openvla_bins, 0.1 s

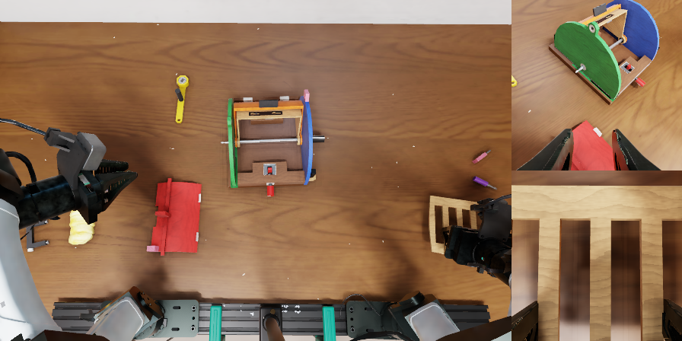R 440 138 731, 5 -17 98, 99 13 -3, 71. L -220 4 582, 68 -30 67, 68 59 -43, 25. Camera 786, 0 -32 -95

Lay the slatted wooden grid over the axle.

128 128 128 128 127 128 167 128 128 128 128 128 128 69
